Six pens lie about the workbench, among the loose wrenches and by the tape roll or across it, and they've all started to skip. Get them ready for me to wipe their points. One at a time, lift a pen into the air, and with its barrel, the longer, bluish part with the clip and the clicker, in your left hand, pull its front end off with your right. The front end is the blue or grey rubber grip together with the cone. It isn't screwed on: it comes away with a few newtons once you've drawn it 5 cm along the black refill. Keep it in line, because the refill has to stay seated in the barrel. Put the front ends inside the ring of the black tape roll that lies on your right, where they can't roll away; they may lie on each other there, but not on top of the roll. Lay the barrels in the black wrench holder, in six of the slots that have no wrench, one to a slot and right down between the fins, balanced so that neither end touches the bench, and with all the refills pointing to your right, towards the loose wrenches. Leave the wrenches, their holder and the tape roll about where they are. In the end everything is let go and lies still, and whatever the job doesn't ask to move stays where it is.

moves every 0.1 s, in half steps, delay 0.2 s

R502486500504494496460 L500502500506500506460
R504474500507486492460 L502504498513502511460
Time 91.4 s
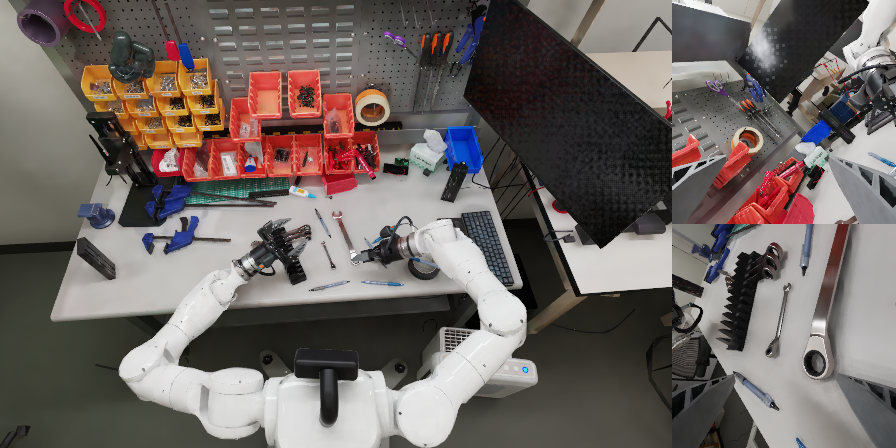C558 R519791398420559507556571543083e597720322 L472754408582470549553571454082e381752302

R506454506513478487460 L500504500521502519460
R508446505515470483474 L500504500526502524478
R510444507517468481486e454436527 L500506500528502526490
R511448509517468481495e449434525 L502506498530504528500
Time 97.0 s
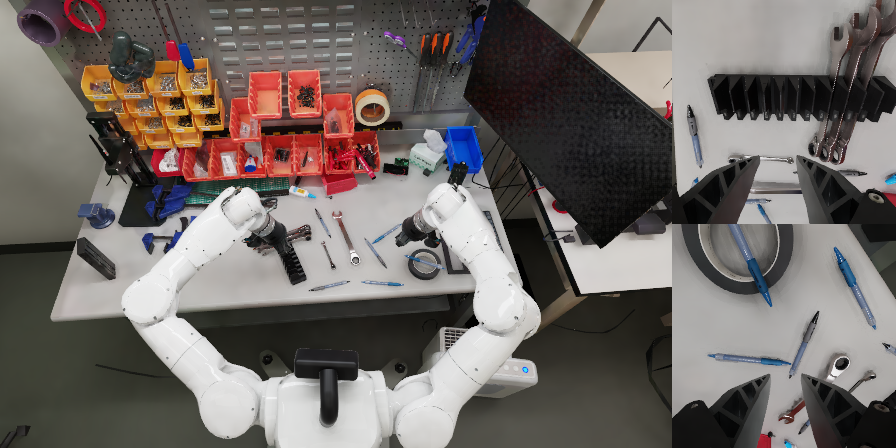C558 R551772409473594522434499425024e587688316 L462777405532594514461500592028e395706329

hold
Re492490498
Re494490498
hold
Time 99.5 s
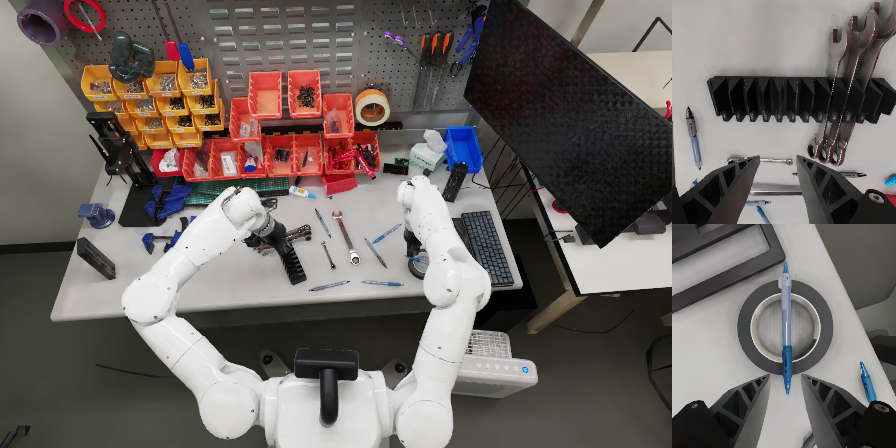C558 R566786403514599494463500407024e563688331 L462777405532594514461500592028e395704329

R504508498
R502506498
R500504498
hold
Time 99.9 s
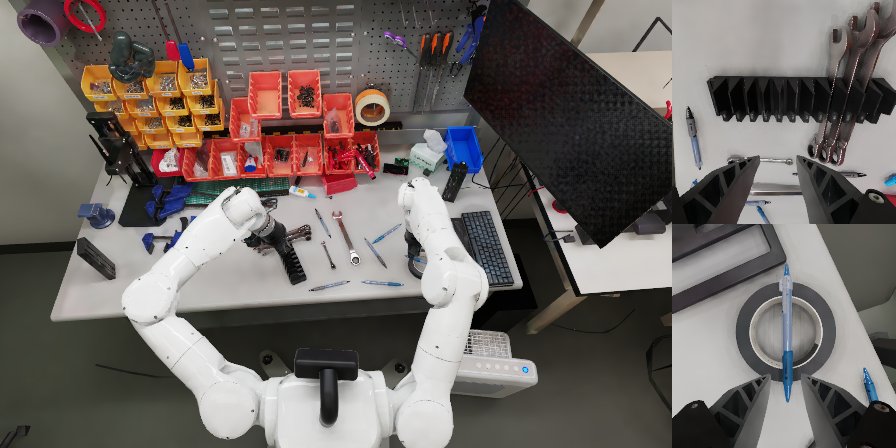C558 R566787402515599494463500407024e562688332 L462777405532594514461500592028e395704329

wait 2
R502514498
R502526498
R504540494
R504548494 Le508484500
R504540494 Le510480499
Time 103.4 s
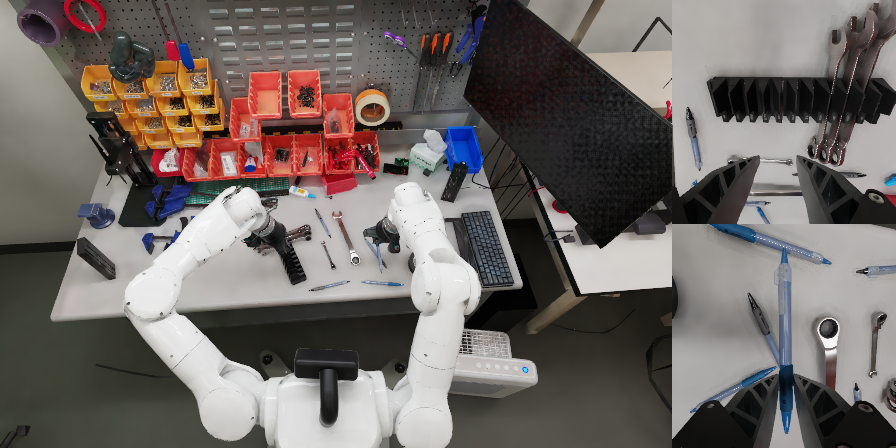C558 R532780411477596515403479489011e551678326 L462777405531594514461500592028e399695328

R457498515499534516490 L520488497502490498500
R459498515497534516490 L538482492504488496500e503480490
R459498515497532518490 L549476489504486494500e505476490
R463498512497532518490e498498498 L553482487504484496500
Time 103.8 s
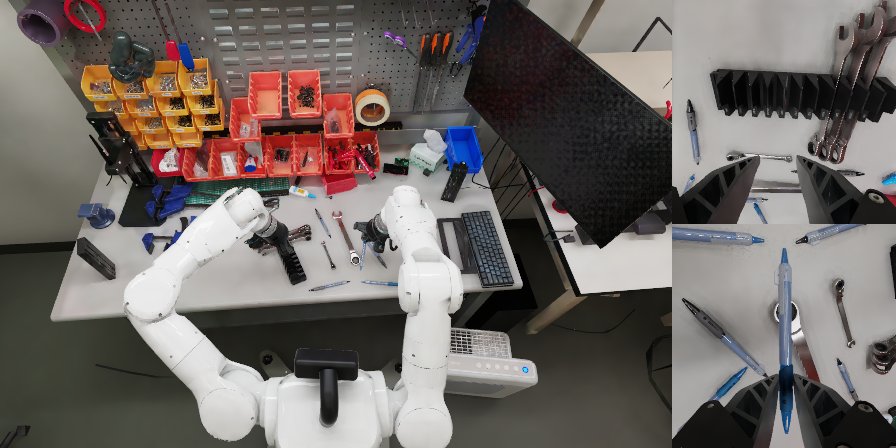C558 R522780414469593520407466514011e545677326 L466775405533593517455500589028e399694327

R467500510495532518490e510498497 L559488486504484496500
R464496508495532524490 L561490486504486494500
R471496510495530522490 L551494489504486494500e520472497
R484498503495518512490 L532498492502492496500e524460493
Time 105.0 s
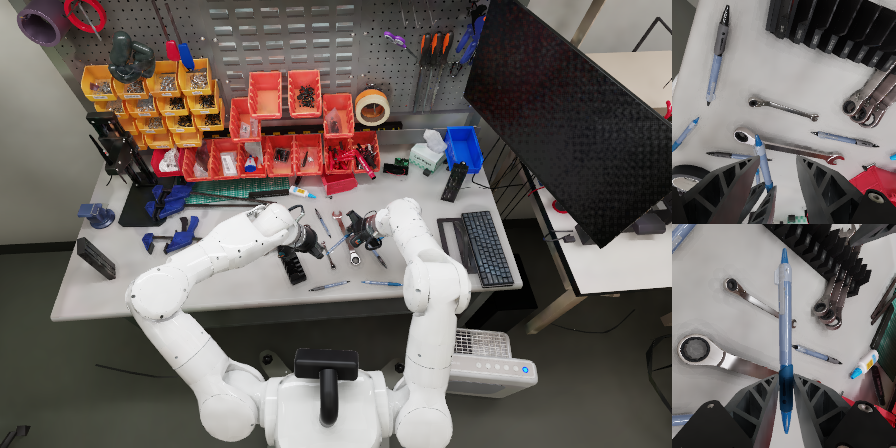C558 R511780418452582531443444560011e549677326 L487773402535589528437500578028e407684326

R490496507500506504490e512502501 L512504501e522482501
R490496503 L510504501e524478499
R494498502 L500502502
R496498502
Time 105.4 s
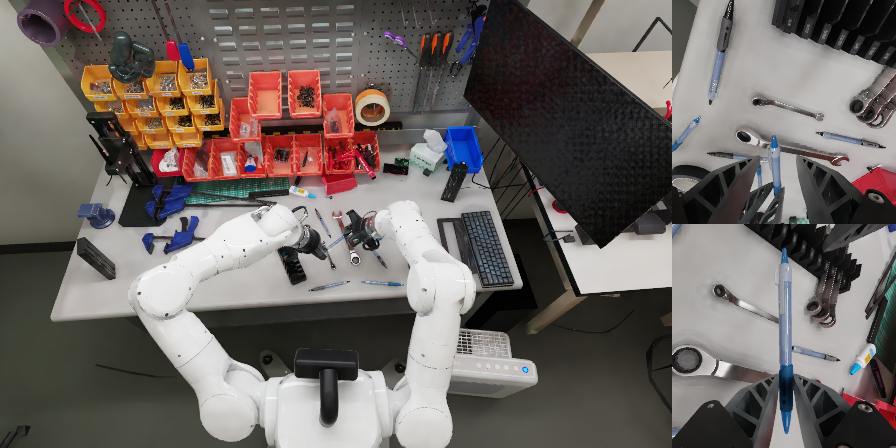C558 R509780418451581532447443563011e551677326 L490774402535589528437500578028e409683327

R496498502
hold
hold
hold
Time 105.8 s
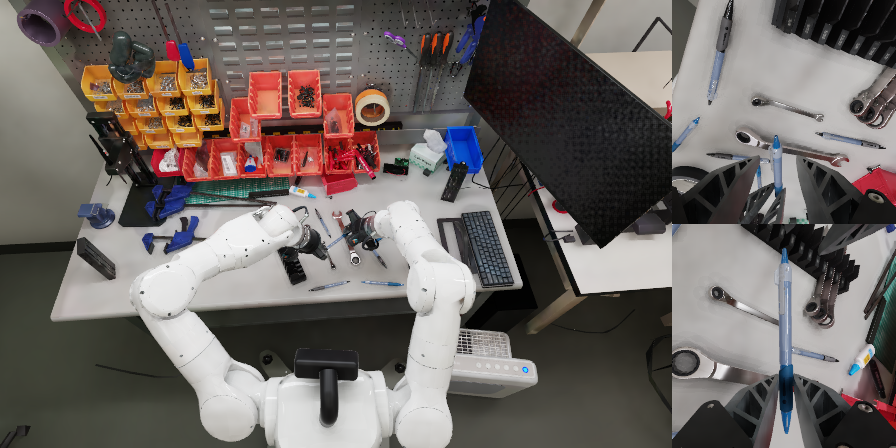C558 R509780418451581532447443563011e551677326 L490774402535589528437500577028e411682326

hold
L510516503
L519532509
L516534507500498500500
L512522505
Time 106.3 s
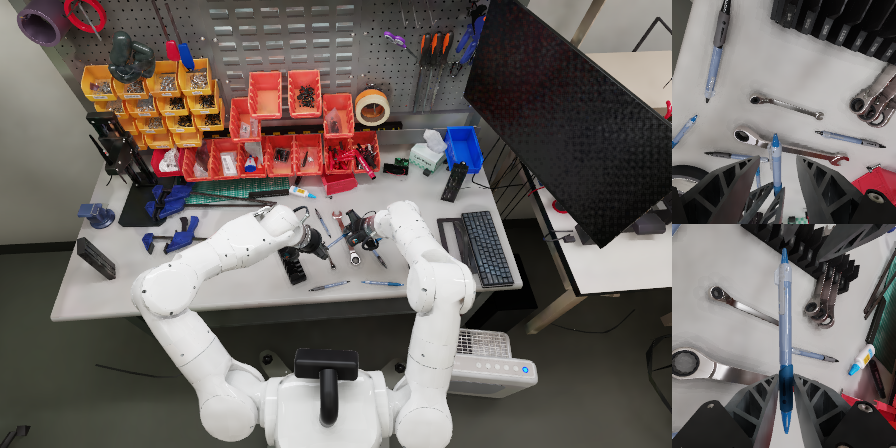C558 R509780418451581532447443563011e551678326 L491777403535589529437500577028e412682328

L506510502500500500471
L504504498500500500471
L502500500500500500485
L502500500500500500492
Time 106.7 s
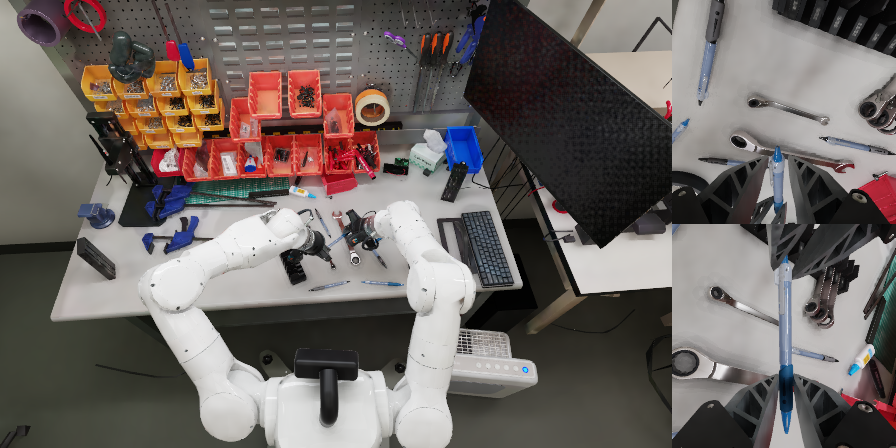C558 R509780418451581533447443563011e551678326 L493779404535589529436500577009e414683330

L502500500500500500492
L502500500500500500492
R506500506
R513500511
R532500524
R548500537
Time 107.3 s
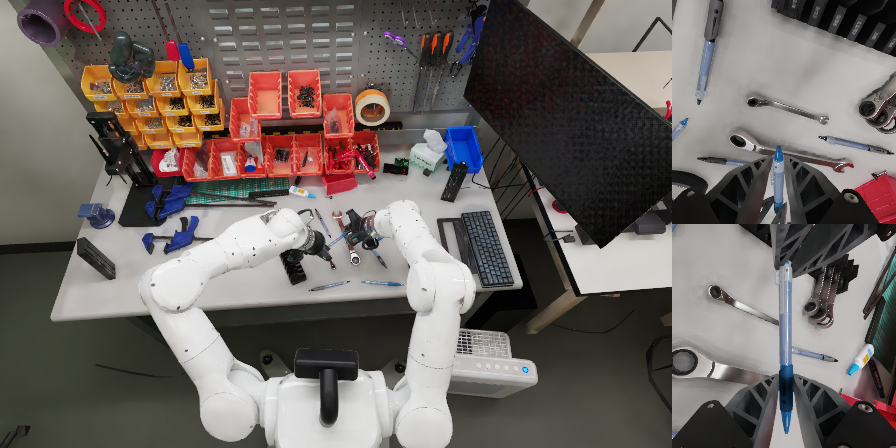C558 R509780419450581532447443562011e552679327 L493779404535589530435500576009e414683330

R561502548
R563504548
R557504541e540542524 L496502498e506492496
R552504533500500498490e539540518 L496500500e506490496
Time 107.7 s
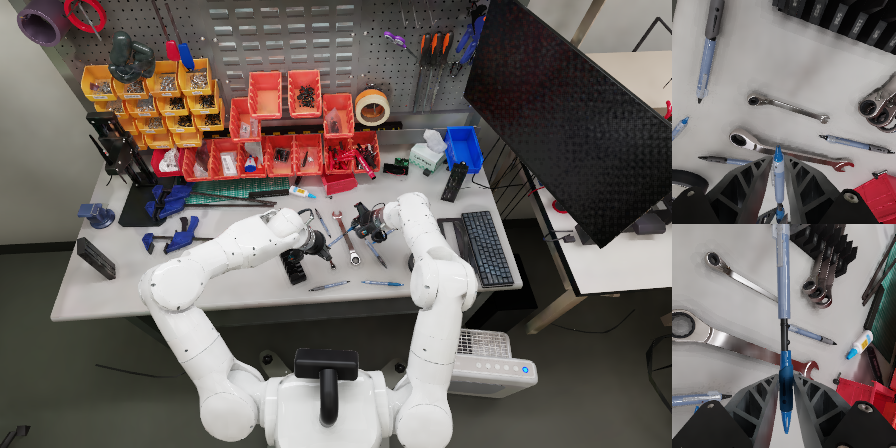C558 R518779427450581532447442562011e556684330 L493779404535589529436500576009e414683330

R543500511503488492490 L484500503500504500492
R542502491505478482490 L478498503500508500492
R549500477507472478490 L461498510502506500492
R554496471507470476490e525488484 L453498511502506500492
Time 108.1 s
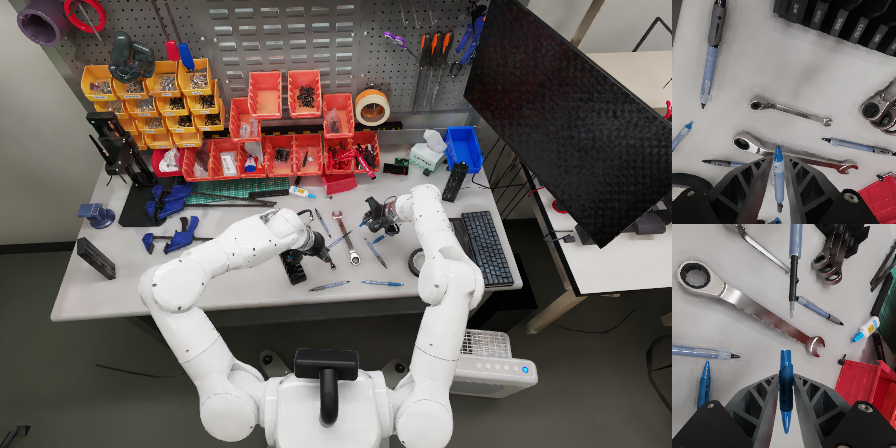C558 R528780429454584529438446557011e561688332 L491780403536589527439500579009e413683329

R558496466505470476490e537490480 L448496509500506500492
R552494465505468480490 L448496509500506500492
R552494467505468480490 L445496511502506498492
R554496465503468480490 L445500511502506498492
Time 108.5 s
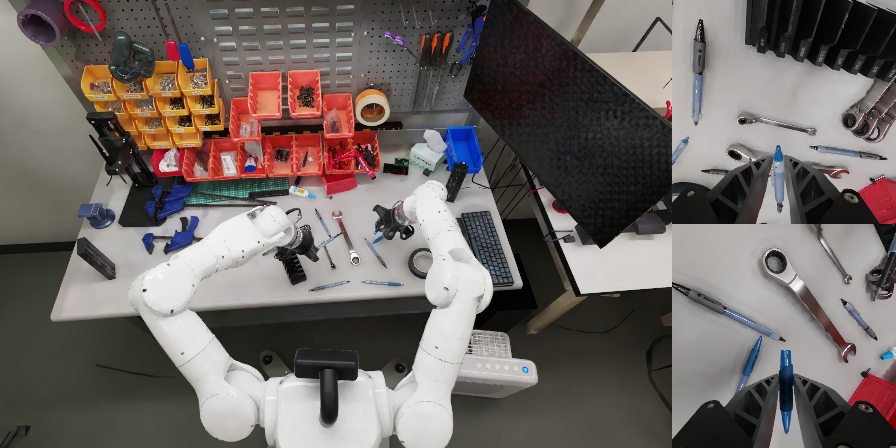C558 R539781423464590523418457538011e565687330 L482780404537589525443500582009e408684327

R552500465503468482490 L445504511500506500492
R552506465501466482490e549508481 L446508509500506500492
R552510463499466482490e507490488 L445512511502506500492
R548512465499466484490 L444514509502506498492
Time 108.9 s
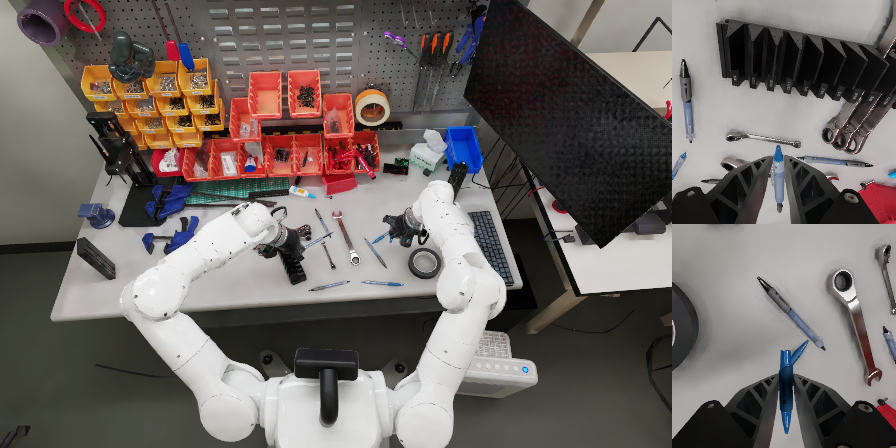C558 R551782415474595517405472515011e569685327 L472781405539589523448500586009e404686325

R564520458497464476490 L446518507500506498492
R562522462497466480490 L444522507500506500492
R552524463495466484490 L450522507500508500492
R546524465495468486490e500500500 L458520507500506500492
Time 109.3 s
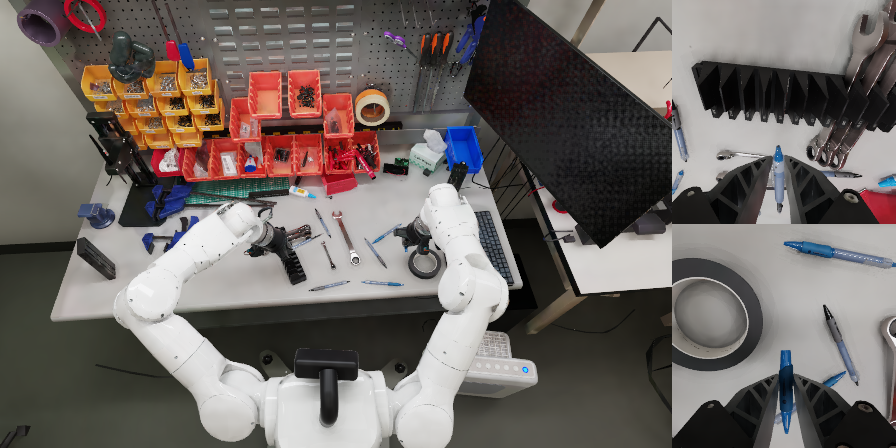C558 R562785408484598510402485490011e570684326 L462784406541589521454500589009e401688324

R525518476496480494490e476490505 L472512506
R531514478495480488490 L478510503500504500492
R531512484495474486490 L478510503500506498492
R525512484495478490490 L476510503e488516501
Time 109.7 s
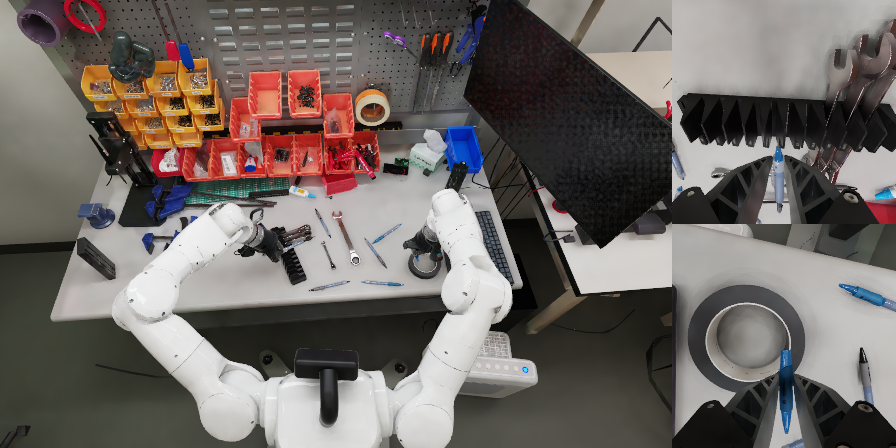C558 R569789403490599505404492472011e570684326 L457787407542589519458500591009e399691324

R519512487495480490490e465496514 L480508505502502500492
R519512487495478490490e455496517 L486506505
R521510487493478488490 L488506503
R515508491496486492490 L490504503
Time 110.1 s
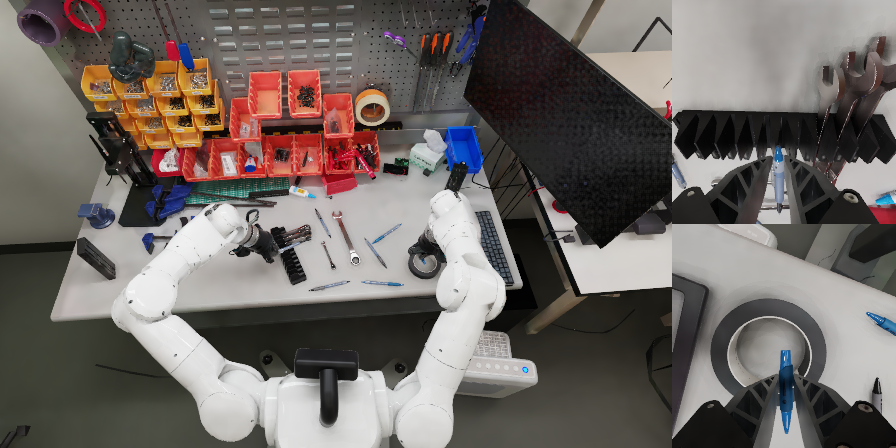C558 R573791401496600501410497456011e567684327 L453789407542589519460500592009e398692324

R512506493498490494490 L490504503
R511506491496490494490 L488504503
R513508489496490496490e481502509 L486506501
R510506495498494498490e480500507 L488504501
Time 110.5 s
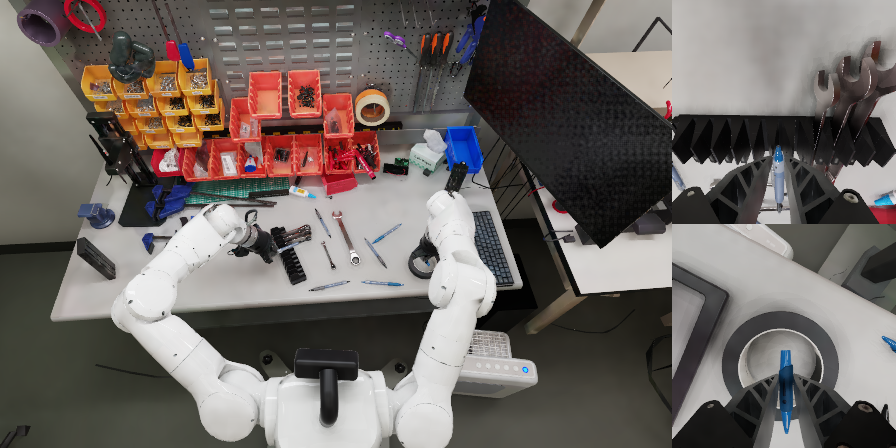C558 R575793399501600498414499448011e563684329 L452790407542589519460500592009e398693324

R510504493 L490504503
R506504496 L492504502
R506502496 L494502502
R506500498 L494500500
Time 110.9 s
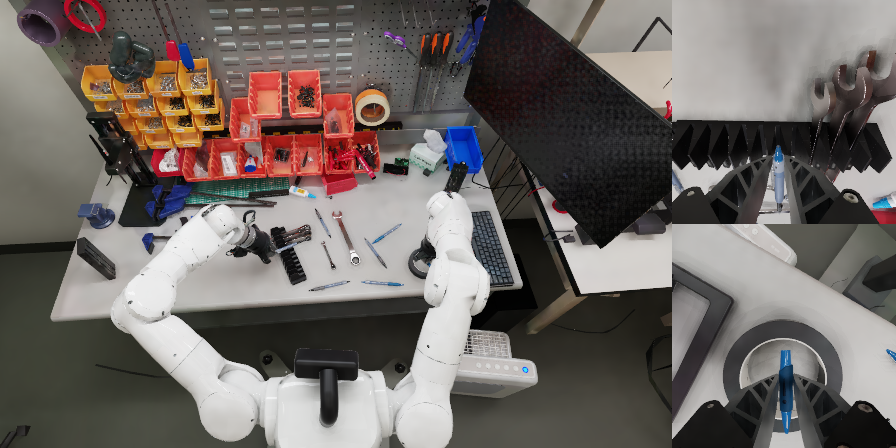C558 R576794398501600497416499446011e561685329 L451791407542589519460500592009e397693324

R504500498 L496500500
L496500500
hold
R504500500
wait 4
R502508502 L500508498
R502518504 L500514496500502498492
R494530498 L502526494
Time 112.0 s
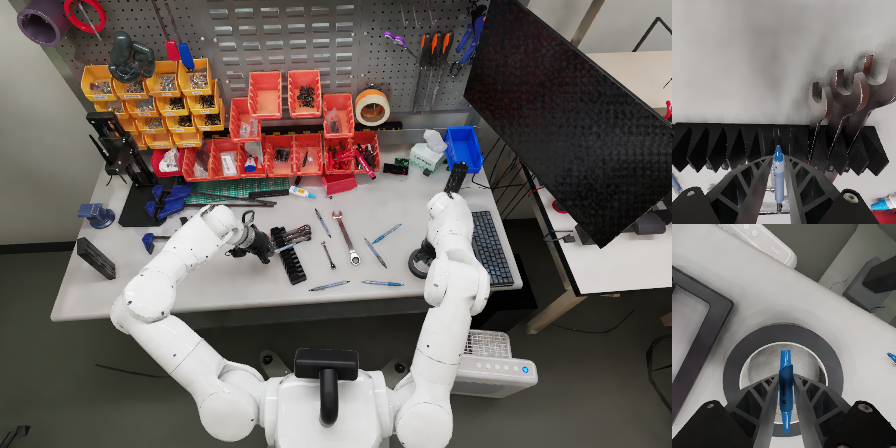C558 R577794398501600497416500446011e562685330 L450791408542588519460499592009e397694324

R484538493 L500532494
R479530487 L500524496
R481520489 L500516496
R488510495500500500514 L502508498500500500514
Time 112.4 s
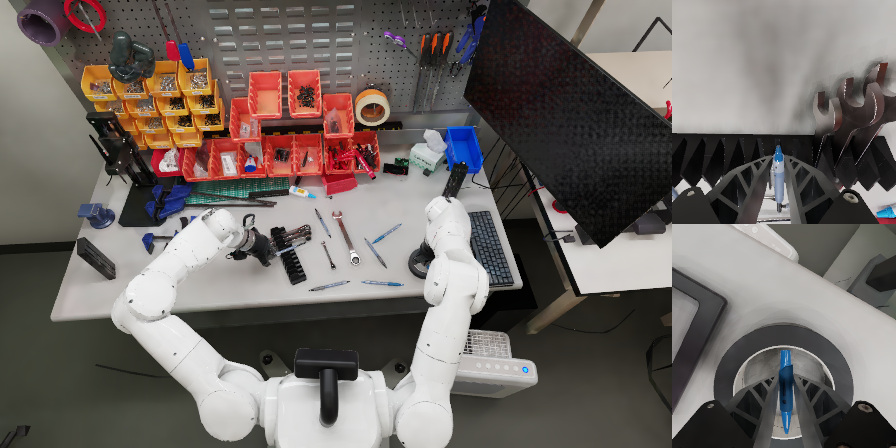C558 R576800397502600497416500446011e562686330 L450796407543588519461500592009e396695325

R494504498500500500506e488498503 L502506496500500500506
R496482500e484490499 L500494498
R498462500 L500482500
R492452504 L498462504
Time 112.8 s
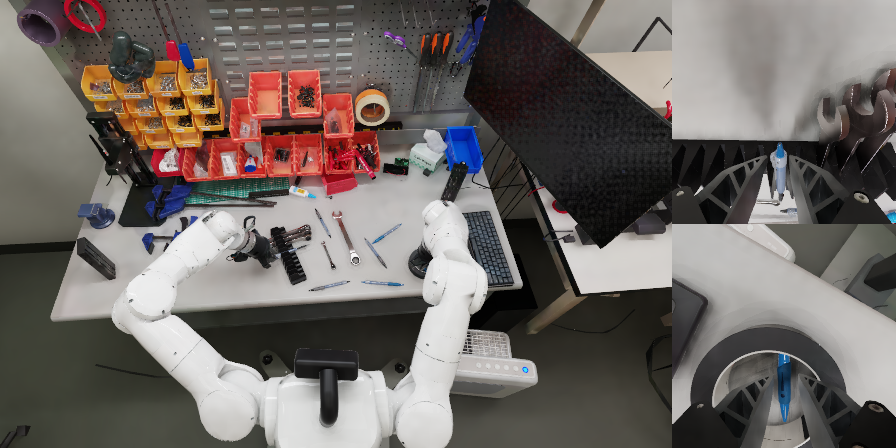C558 R575801396501600497415499447018e561685330 L450796406543588519461500592015e396695325

R488452507504500502500 L498448506
R467470510510500505506 L498446508
R449488511514502507506 L498450508
R429496510515502509500 L500468506
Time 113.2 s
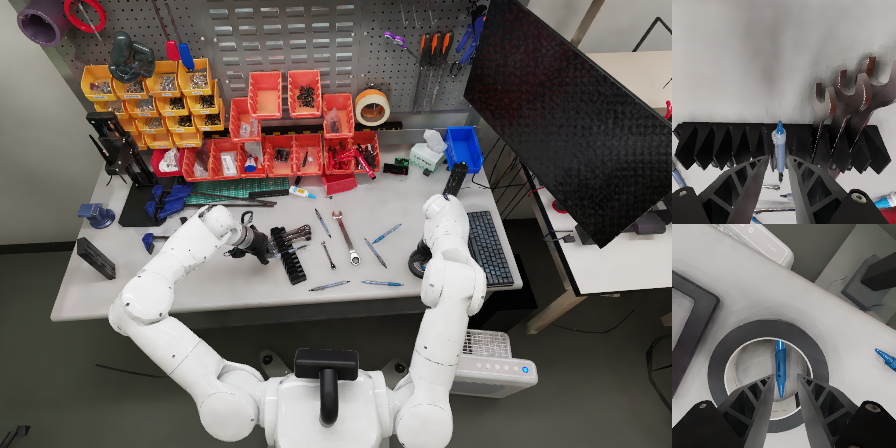C558 R572793398500600500415500447019e559681328 L450787407544588519460500592015e396693323

R425496511515502509500 L500484504
R423498511515500509500 L502496500
R425498511513500509500
R452498507506500506500
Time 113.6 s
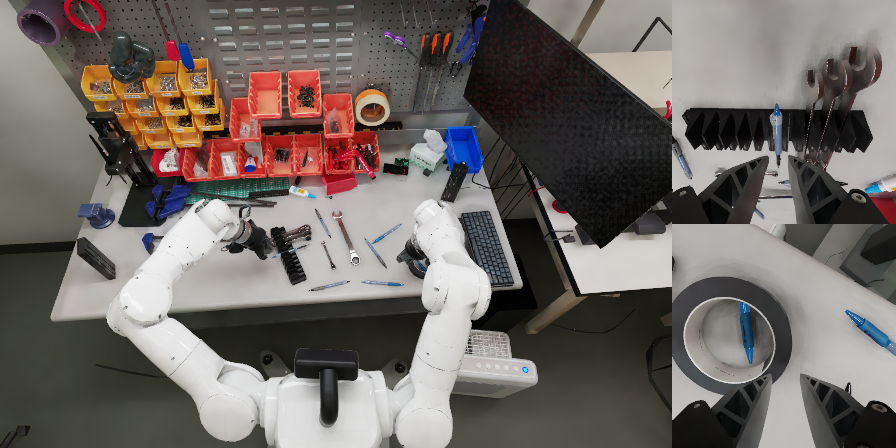C558 R559793400494599511414501449023e558677324 L449783407543588519460500592015e397691322

R460498506508500505500
R458500509510500505500
R458500503508500505500e486490493
R466500504506500506500
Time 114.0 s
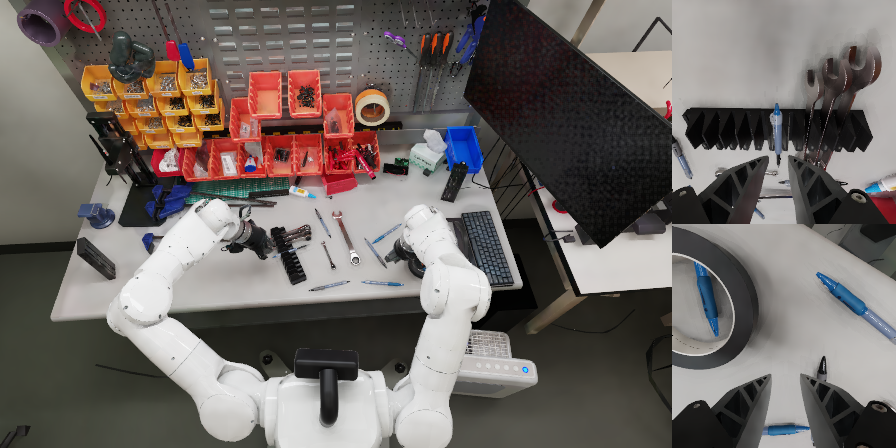C558 R549793402490598518414500449023e557675322 L449783407543588519461500592015e397691322

R472500502504500504500
R476500501504500502500
R480498501
R484498501
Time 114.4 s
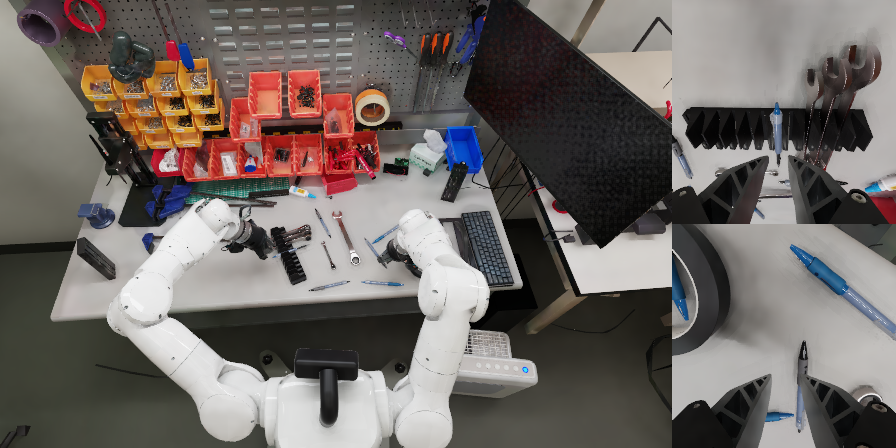C558 R544793403487597522413500450023e555674322 L450783407543588519461500592015e397691322

R484500503
R482500503
R486500501
R488502501
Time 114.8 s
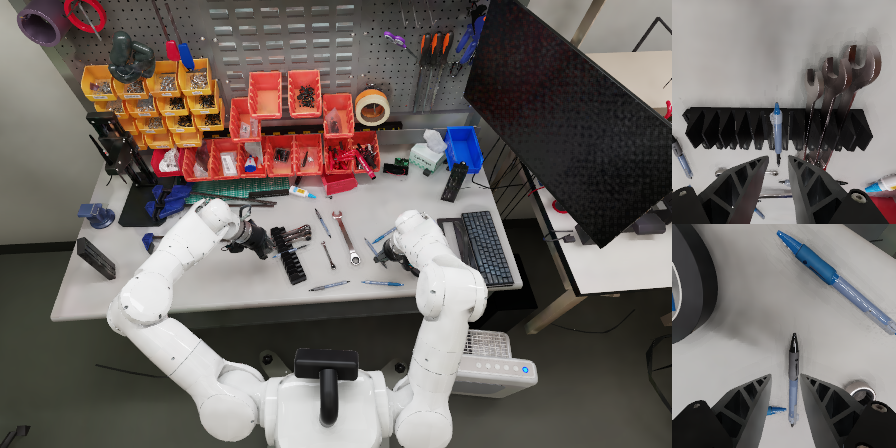C558 R541793403487597522414500450023e554674322 L450783407543588519461500592015e397691322

R488502501
R490502501
R494500500
hold
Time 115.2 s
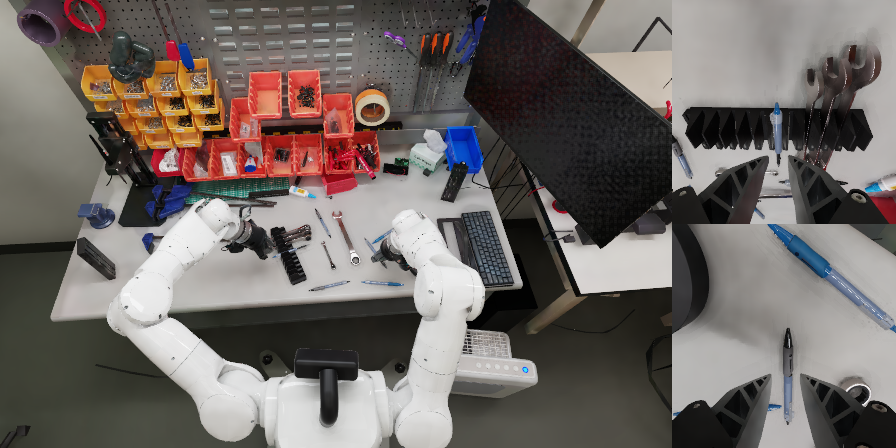C558 R540793404487597522414500450023e553674322 L450783408543588519461500592015e397691322

hold
hold
hold
hold
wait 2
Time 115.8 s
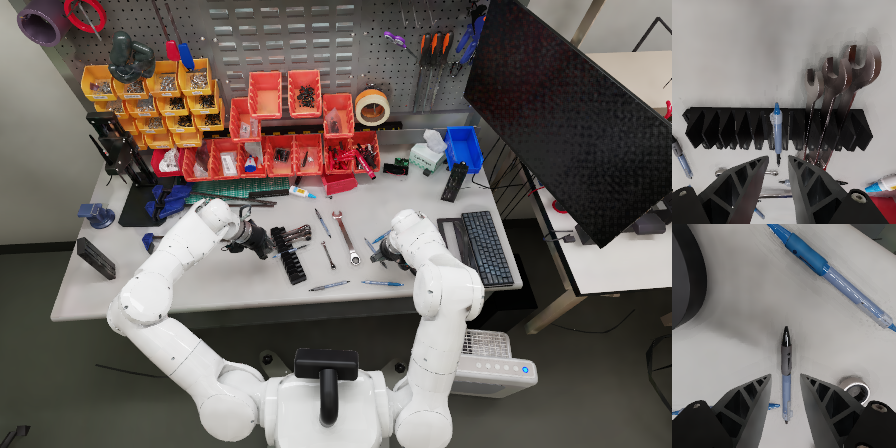C558 R539793404487597522414500449023e553675322 L450783408543588519461500592015e397691322

R500514500
R500526500
R500544498
R500552496
R502544494
R502530494
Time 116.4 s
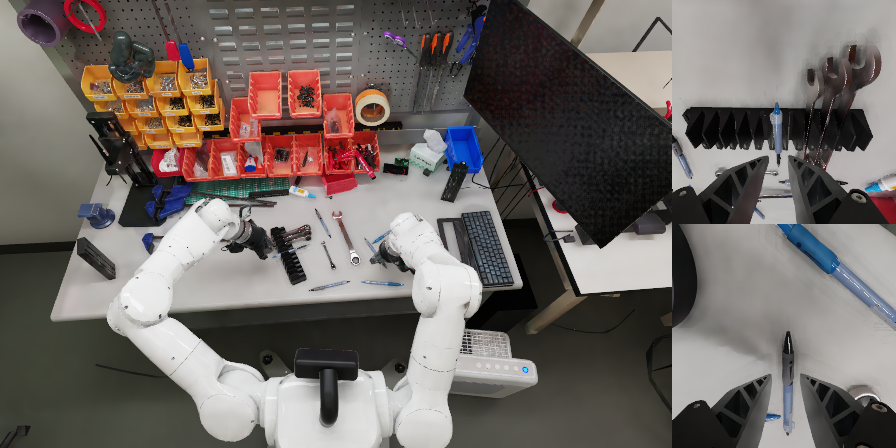C558 R540800404487597523414501449023e553677325 L450783408543588519461500592015e397691322

R502514498500500502477
R500506500500500502477
R502504498500500500489
R502504498500500500489
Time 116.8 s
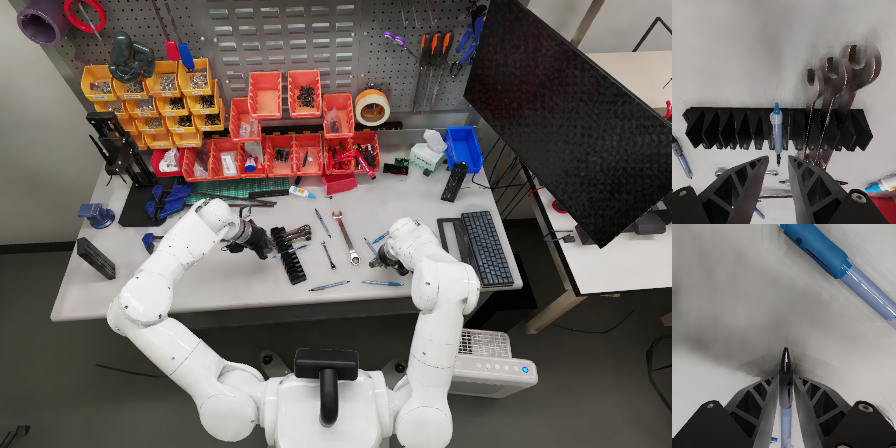C558 R539803404486596523414500449011e554679326 L450783408543588519461500592015e397691322

R502502498500500500489
R502478496 L510496501500506502513
R502454496 L518490503502512502513
R496428504502492498490 L535482508506518502508
R493420510506482498490 L543478509506522502500
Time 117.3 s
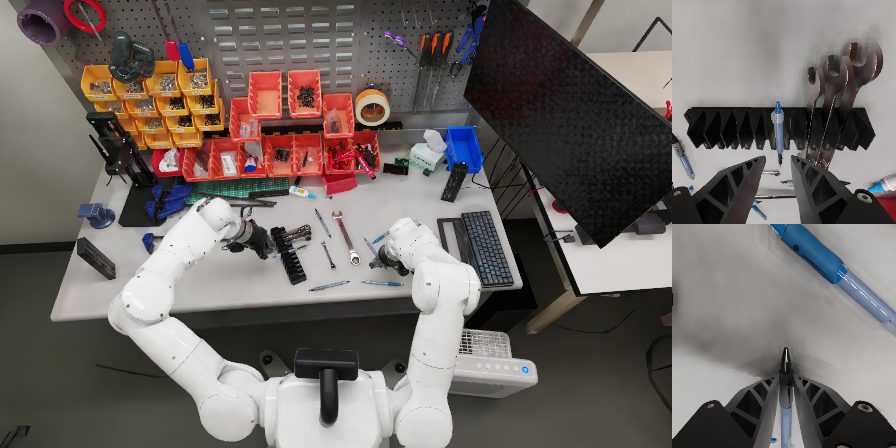C558 R539800403487597521414499449011e554677325 L452782408543588517465499594026e399691323

R491430513508484498490 L541480508506520502500
R479436515508478498490 L545480511506520502500
R469436514508468496490 L557476513508526502500
R459446521510464495490 L569474514510530503500
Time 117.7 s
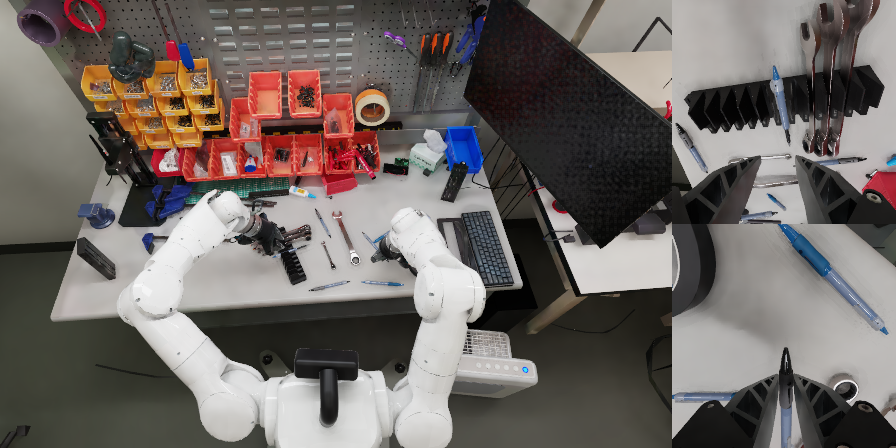C558 R538788403486597522421503438011e553672320 L460779409545588514478495598027e404689327

R455462521512462493490 L567476514510528503500
R459482517510462493490 L567482514508528502500
R463490514510464493490 L567486516508530500500
R469496514510464493490 L567490514510530499500
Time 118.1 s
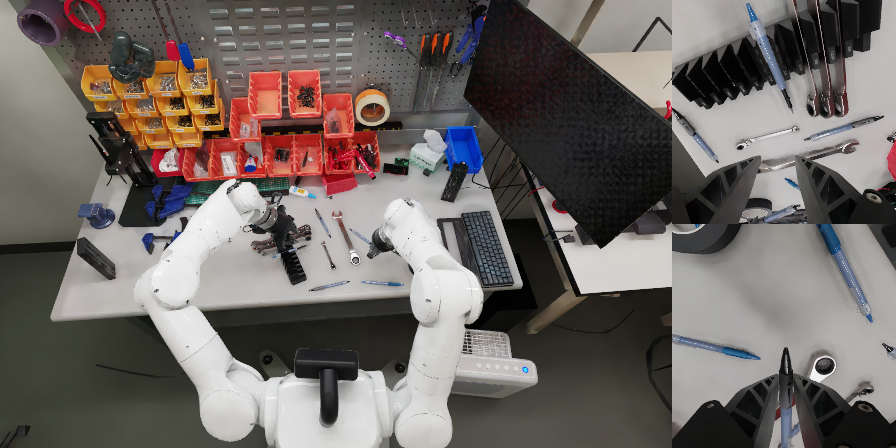C558 R530780407484596524441510420011e550671319 L474774412546588511500488599027e412688333

R470498508508466496490 L561492514510526501500
R482498505504480498490 L539496510506516502500
R486498505504482496490 L531500508506514500500
R484498505506478496490 L528502506506516500500
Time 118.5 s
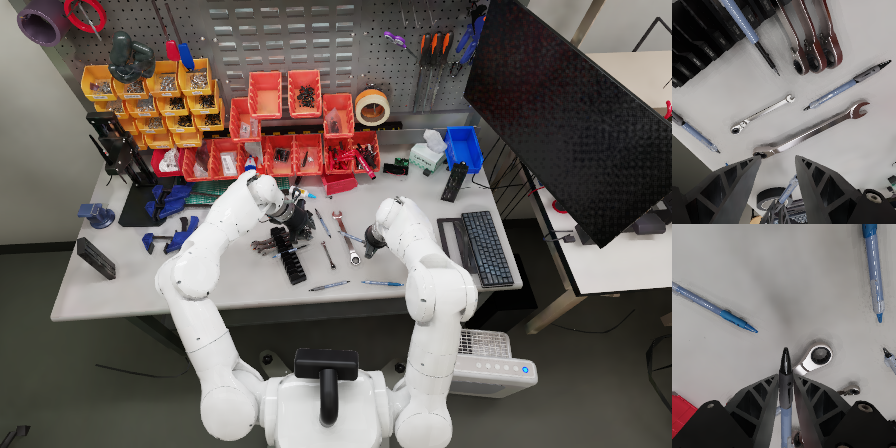C558 R525780409482595526459517410011e549672320 L486772414547588507517483597027e420690338

R484498505506480498490 L530502504504516500500
R488498503502488498490 L524502505502510500500
R490498503 L518504507
R490496505 L516504505
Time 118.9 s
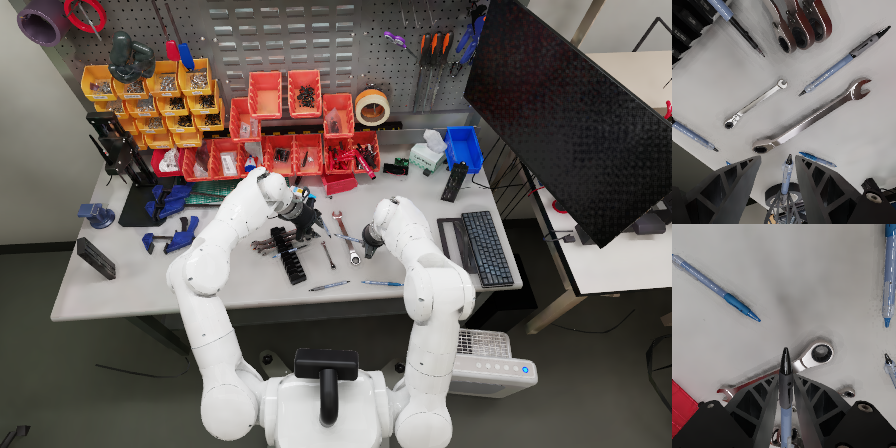C558 R523780409481595526471520406011e548672320 L491773415548587505526480594027e425692341

R492498502502498500490 L516504503
R494498502 L508502502
R492498502 L510502501
R490496503 L512502503
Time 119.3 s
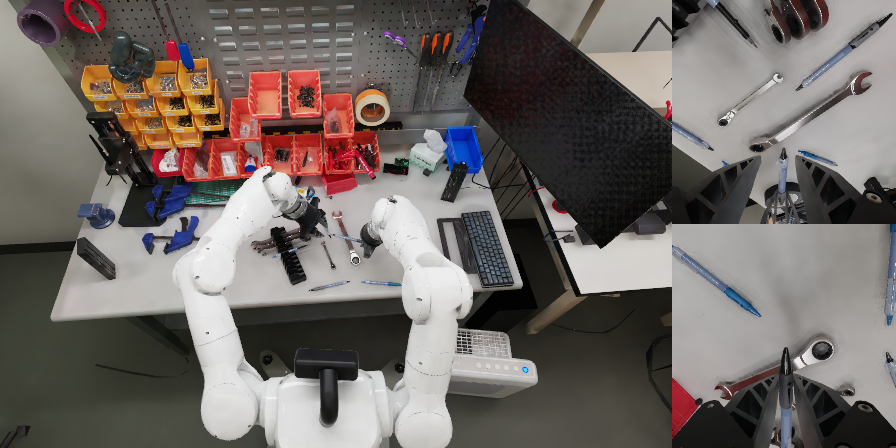C558 R522780410481595526472521406011e547672321 L493774415548588505527480594027e427693342

R490496505 L514502503
R494496504 L508500503
R496496502 L502498504
hold
